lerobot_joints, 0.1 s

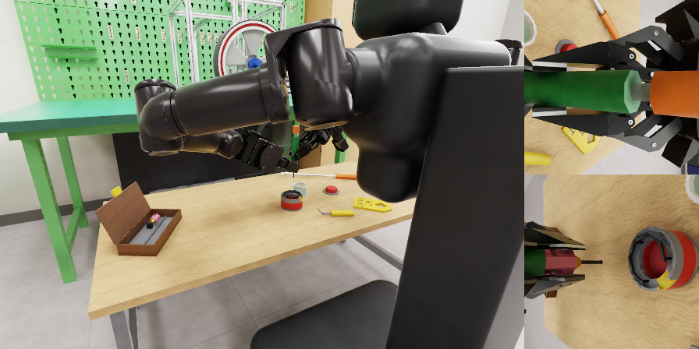R joints -90 -52 98 -117 110 -30 -25, 406 -6 -119, 4 76 -65, -100 5 0, 22. L joints -70 52 -94 -104 57 5 -38, 408 3 -165, -7 -90 -43, -100 8 0, 22. Camera -348 493 120, 85 -42 -33, -44 -90 0
{"right_j1.pos": -89.9, "right_j2.pos": -52.3, "right_j3.pos": 98.4, "right_j4.pos": -117.3, "right_j5.pos": 110.0, "right_j6.pos": -29.8, "right_j7.pos": -25.0, "right_grip.pos": 20, "left_j1.pos": -70.1, "left_j2.pos": 52.0, "left_j3.pos": -93.9, "left_j4.pos": -104.1, "left_j5.pos": 57.1, "left_j6.pos": 5.1, "left_j7.pos": -38.3, "left_grip.pos": 20}

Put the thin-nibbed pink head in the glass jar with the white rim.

{"right_j1.pos": -89.4, "right_j2.pos": -51.2, "right_j3.pos": 98.0, "right_j4.pos": -114.5, "right_j5.pos": 114.1, "right_j6.pos": -27.9, "right_j7.pos": -31.0, "right_grip.pos": 8, "left_j1.pos": -68.6, "left_j2.pos": 49.4, "left_j3.pos": -91.2, "left_j4.pos": -99.4, "left_j5.pos": 54.6, "left_j6.pos": 3.7, "left_j7.pos": -44.8, "left_grip.pos": 8}
